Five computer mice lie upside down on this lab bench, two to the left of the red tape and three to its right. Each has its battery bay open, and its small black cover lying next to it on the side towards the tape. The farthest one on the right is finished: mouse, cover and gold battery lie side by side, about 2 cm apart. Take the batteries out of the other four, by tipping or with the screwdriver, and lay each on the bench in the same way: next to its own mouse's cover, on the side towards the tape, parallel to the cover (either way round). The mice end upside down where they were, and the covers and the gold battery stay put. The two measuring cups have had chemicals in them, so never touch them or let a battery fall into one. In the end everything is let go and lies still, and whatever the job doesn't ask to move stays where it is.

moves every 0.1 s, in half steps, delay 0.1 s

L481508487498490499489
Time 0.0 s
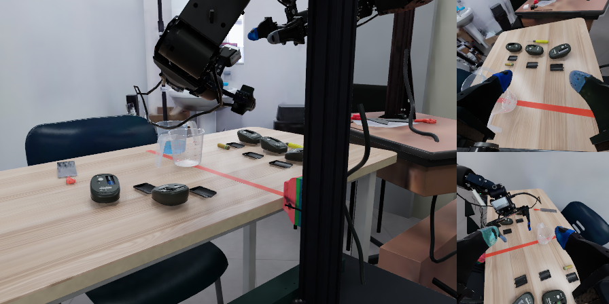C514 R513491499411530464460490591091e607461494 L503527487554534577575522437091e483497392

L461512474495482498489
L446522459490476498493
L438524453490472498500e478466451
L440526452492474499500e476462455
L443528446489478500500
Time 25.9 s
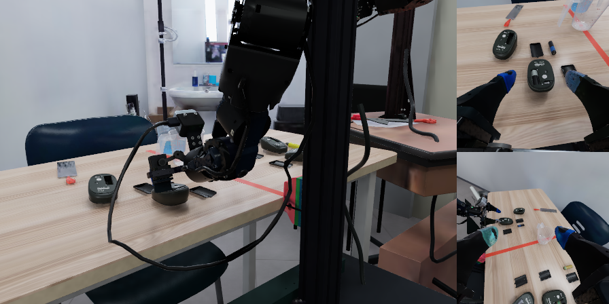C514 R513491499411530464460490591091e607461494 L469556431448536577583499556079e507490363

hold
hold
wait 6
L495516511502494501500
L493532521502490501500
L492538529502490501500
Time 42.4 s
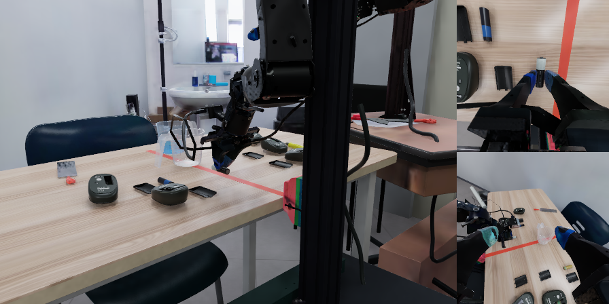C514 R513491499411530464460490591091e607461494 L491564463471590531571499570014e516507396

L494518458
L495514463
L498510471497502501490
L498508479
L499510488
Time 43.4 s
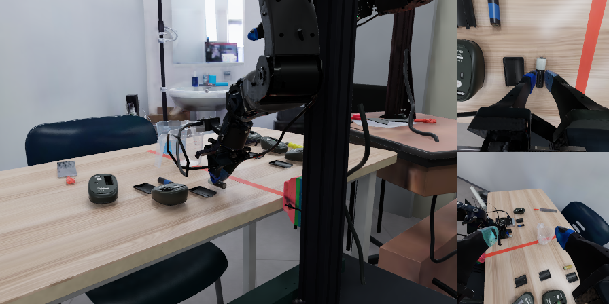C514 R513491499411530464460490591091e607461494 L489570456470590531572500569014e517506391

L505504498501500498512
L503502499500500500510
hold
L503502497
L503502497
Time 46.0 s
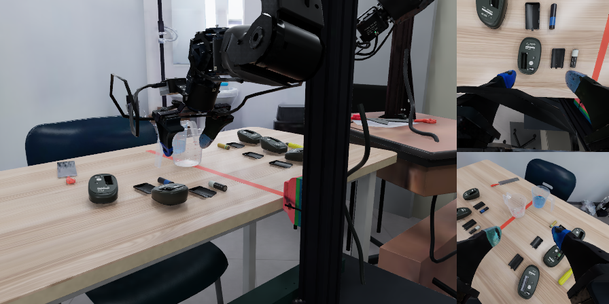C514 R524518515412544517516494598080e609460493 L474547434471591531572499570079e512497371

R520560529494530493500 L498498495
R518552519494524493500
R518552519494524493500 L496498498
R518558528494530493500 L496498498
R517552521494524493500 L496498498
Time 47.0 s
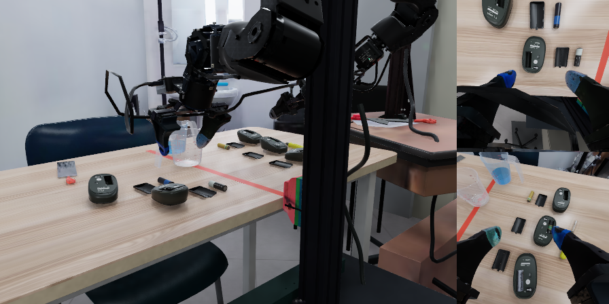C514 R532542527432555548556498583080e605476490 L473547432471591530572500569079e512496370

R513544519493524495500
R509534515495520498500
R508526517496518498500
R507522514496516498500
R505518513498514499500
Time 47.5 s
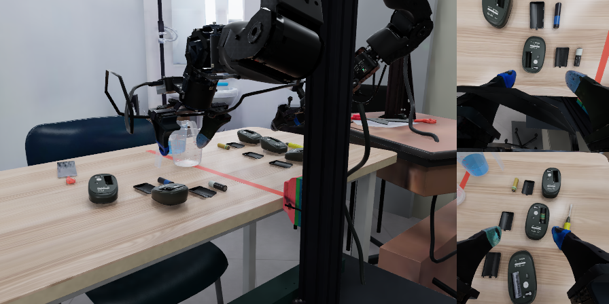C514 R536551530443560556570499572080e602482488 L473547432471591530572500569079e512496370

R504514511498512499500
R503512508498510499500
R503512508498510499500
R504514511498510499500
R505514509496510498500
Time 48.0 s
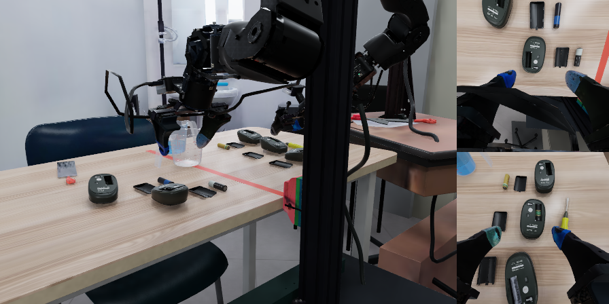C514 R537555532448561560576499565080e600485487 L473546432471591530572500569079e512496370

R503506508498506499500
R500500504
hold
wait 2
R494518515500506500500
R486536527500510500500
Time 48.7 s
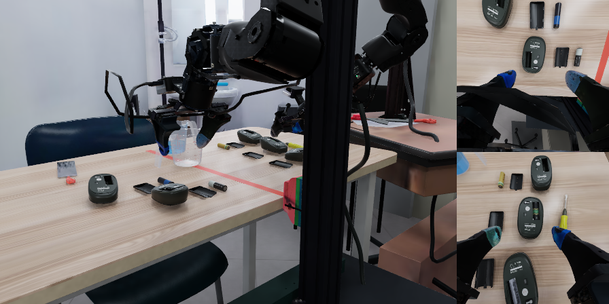C514 R538556533451562561578499562080e598487486 L473546432471591530572500569079e512496370

R479546523499508502500
R479546517499506502500
R486538507
R490530502
R494516499500498500460
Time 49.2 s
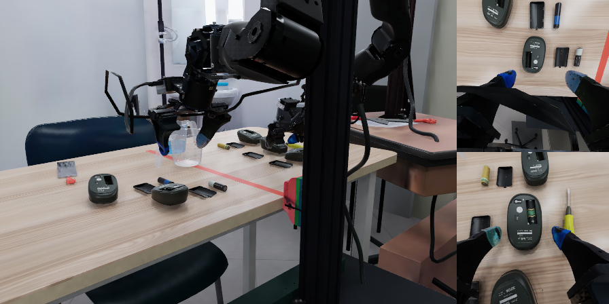C514 R535566538455562564582500557080e590494485 L473546432471591530572500569079e512496370

R496506498500498500460
R496500498500498500460
R496500498500500500460
R496500498500500500460
R496498498502498501460
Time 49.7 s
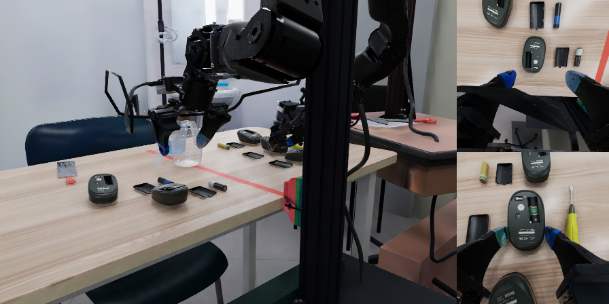C514 R535567538455562564582500557057e588494485 L473546432471591530572500569079e512496370

R496482498506494496490
R497464497509490491490
R493458486517482486490
R492462479525478483490
R487474466527476483490
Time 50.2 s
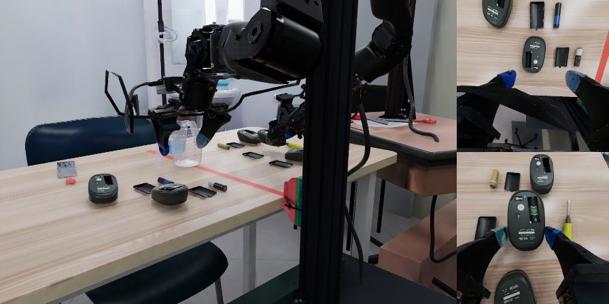C514 R533561537454560566577489563057e591492486 L473546432471591530572500569079e512496370

R483478460529476484490
R480480456531476485490
R479482454530478487490
R477484453530480487490e502514481
R476484450532480488490e501518474
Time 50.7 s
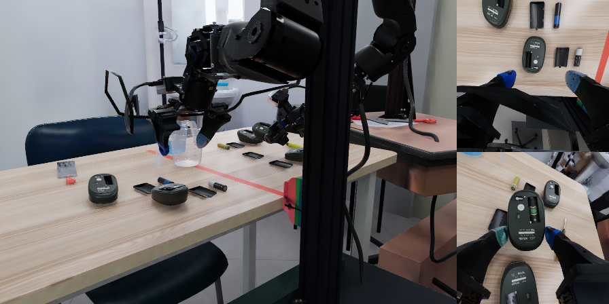C514 R529555529448548571559460570057e593492485 L473546432471591530572500569079e512496370

R477486448530482487490
R479486449531484485490
R481488450532488488490
R482490451531488490490
R483492453530490487490
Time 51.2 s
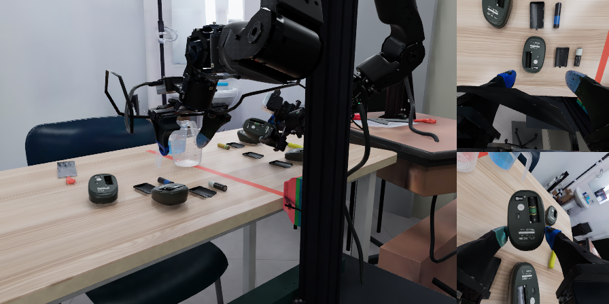C514 R522550517440533573540433562057e593498474 L473546432471591530572500569079e512496370

R486492457531492483490
R485492459531492483490
R485492459531492485490
R488494464531494483490
R489494465532494481490
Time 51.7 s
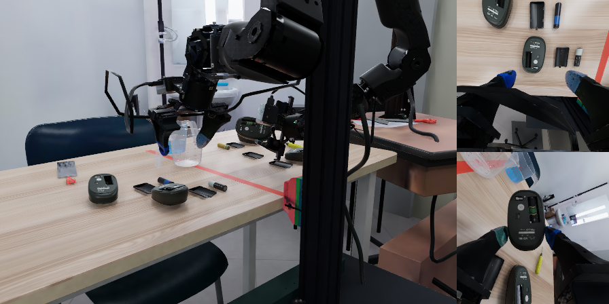C514 R517546507436519575523412542057e591502462 L473546432471591530572500569079e512496370

R490496469530496481490
R491496472530496481490
R490498474531496479490e481506470
R491500476532496477490e483506475
R495504481528498475490
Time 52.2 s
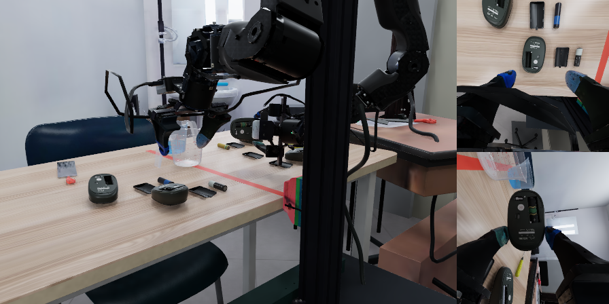C514 R513544499434508575504401514057e587504455 L473546432471591530572500569079e512496370

R495504482528498475490
R496502489517500486490
R491500491518496484490
R497502497526498476490
R492502492530492472490
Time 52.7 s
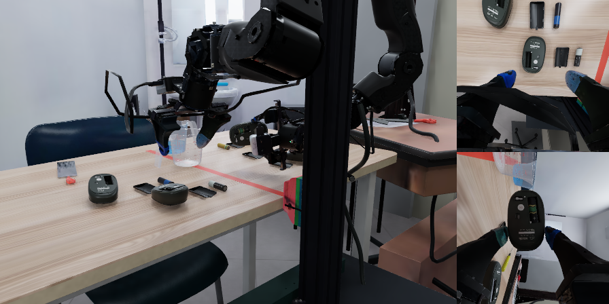C514 R513545495436506577485401496057e584505457 L473546432471591530572500569079e512496370

R492502494530492472490
R495502498530494472490
R496502498530496472490
R497502501531498470490
R497502501528498471490
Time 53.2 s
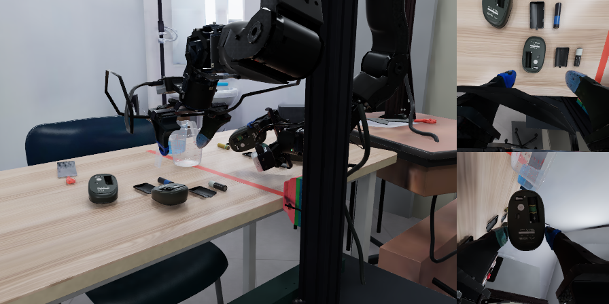C514 R511547493434505575460413471057e580505466 L473546432471591530572500569079e512496370

R497500501527498473490
R498500499525498474490
R497498501520498480490
R498496499515498485490
R499496502510500493490
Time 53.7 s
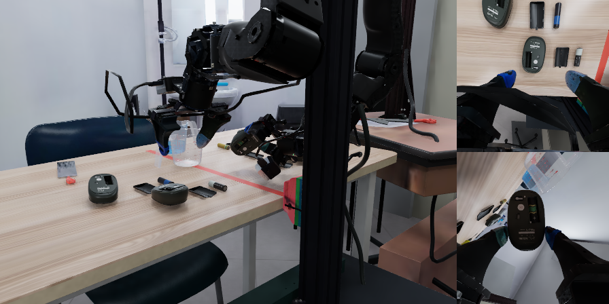C514 R511548493434505575443431454057e577505468 L473546432471591530572500569079e512496370

hold
hold
hold
hold
hold
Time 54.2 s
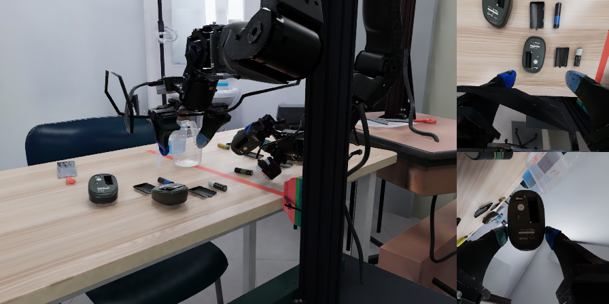C514 R511548493434504575442434452057e577505468 L473546432471591530572500569079e512496370

hold
hold
hold
R500496500492500508490
R500492500486500516490
R501490498479500523490
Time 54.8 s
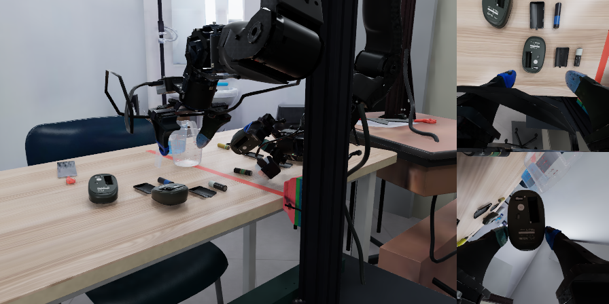C514 R510547493434503575445431454057e577505468 L473546432471591530572500569079e512496370

R504490502473502527490
R505490502469502530490
R505490502471502531490
R505492502472502529490
R505494502470502528490
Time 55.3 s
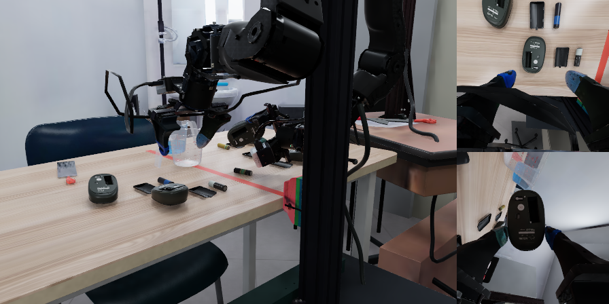C514 R510543494434502575465411472057e580504469 L473546432471591530572500569079e512496370

R507494505470502528490
R508496508470504528490
R509498510470504528490
R509498510468502528490
R510498513469504526490
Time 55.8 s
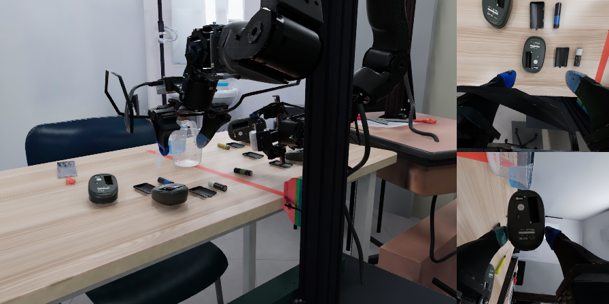C514 R512542496434505575489401498057e583503469 L473546432471591530572500569079e512496370

R512500516469504526490e533498471
R513502521467506525490e541502433
R525508527464512523490
R524510526464512523490
R520508529465510524490
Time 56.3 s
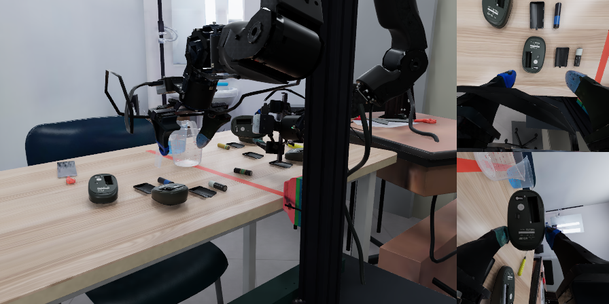C514 R514543501435513575510404526057e589503462 L473546432471591530572500569079e512496370

R519508532466510522490
R518506534467510520490
R522508540468510519490e514496489
R521508542468510519490e512498479
R527512543465516520490
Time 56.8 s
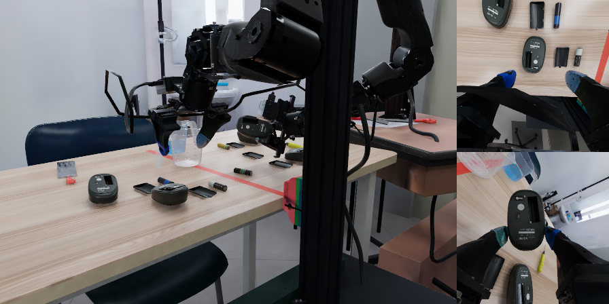C514 R519547510438525575530419551057e592502461 L473546432471591530572500569079e512496370

R522512540465516520490
R521512542466514518490
R523512547467516516490
R524508550469516517490e498500504
R519506552470518518490e495502507
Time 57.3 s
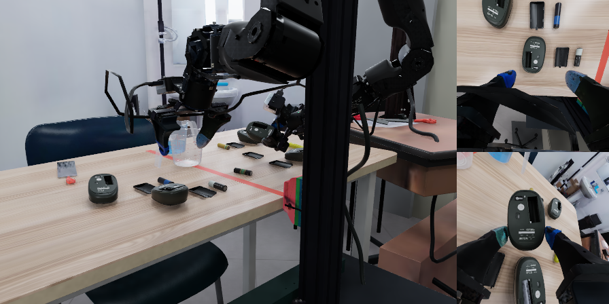C514 R525553519444541572548445568057e593501461 L473546432471591530572500569079e512496370

R523510552469520517490
R520514548469520515490
R524514550469522515490
R522514549471522516490
R521516546473524517490
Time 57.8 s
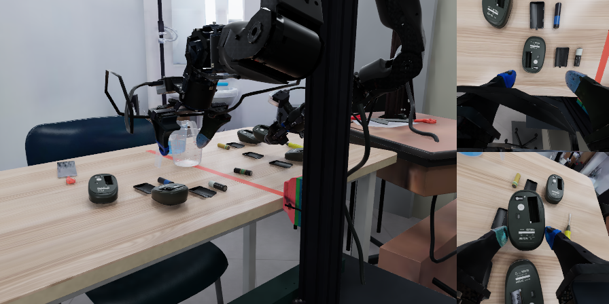C514 R530557530450554568566473570057e591502463 L473546432471591530572500569079e512496370

R520518539476522516490
R510510526484514511490
R506512516487512510490
R503516512489512510490
R504516511489512510490
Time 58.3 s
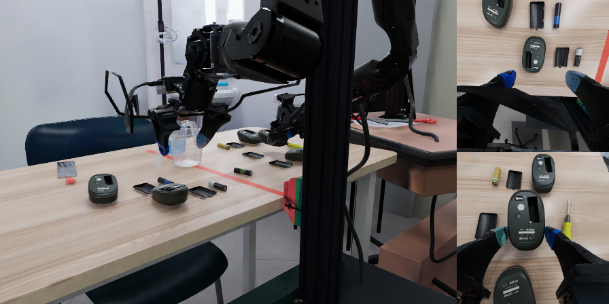C514 R534562537454561565577491563057e587503466 L473546432471591530572500569079e512496370

R501508507494508508490
R499506506498504505490
R498510504498504505490
R498512504498504505490
R498512504498504505490
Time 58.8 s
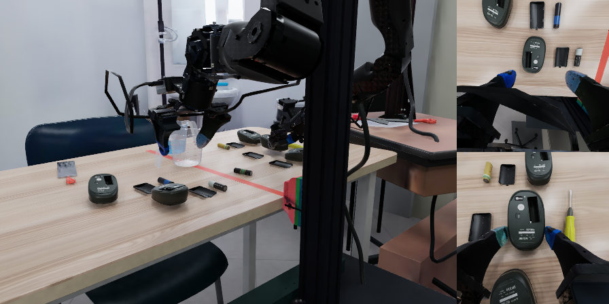C514 R535566538456563564581497559057e585503467 L473546432471591530572500569079e512496370

R498506504499504506490
R498500504500502504523
R499498502501500503523
R499498502499500502520
hold
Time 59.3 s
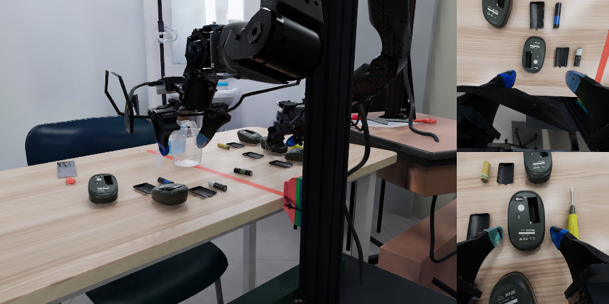C514 R535567538455562564581499558077e583504468 L473546432471591530572500569079e512496370

hold
hold
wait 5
R500480500
R500460500
R487440479501496498467
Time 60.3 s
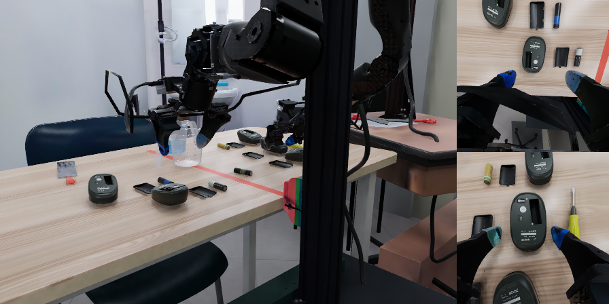C514 R534565538454562563581501558078e584504467 L473546432471591530572500569079e512496370

R478440451496490494467
R466462433493486495479
R465486430493486495500
R467504426492488492500
R473504447493490495500
